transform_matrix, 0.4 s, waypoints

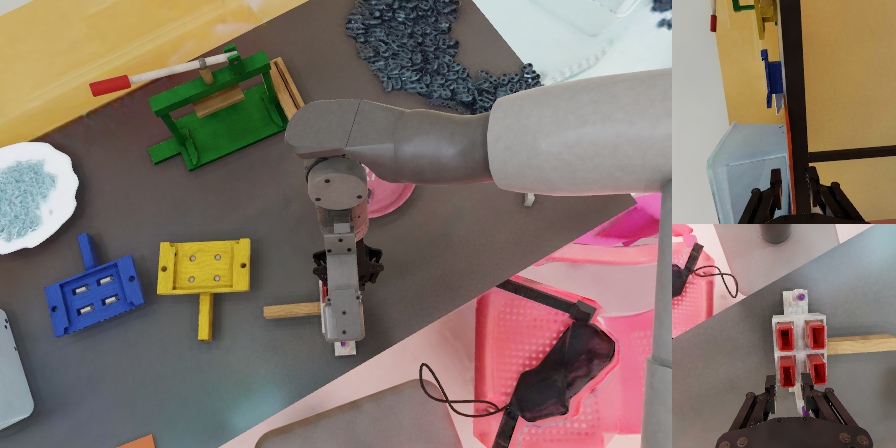R 340 -85 86, -26 7 -96, 26 97 0, 24. L 132 290 0, 100 2 -1, -1 1 -100, 24. Camera 168 -52 855, 32 -5 -95, -32 -95 -6
right matrix: -0.930 0.262 -0.259 0.340 0.252 0.965 0.071 -0.085 0.268 0.000 -0.963 0.086; gripper: 0.024
left matrix: 0.017 -0.008 1.000 0.132 -1.000 0.006 0.017 0.290 -0.006 -1.000 -0.008 0.000; gripper: 0.024

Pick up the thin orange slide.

right matrix: -0.930 0.263 -0.259 0.340 0.253 0.965 0.072 -0.085 0.268 0.001 -0.963 0.086; gripper: 0.023
left matrix: 0.029 -0.001 1.000 0.144 -1.000 0.008 0.029 0.294 -0.008 -1.000 -0.001 0.001
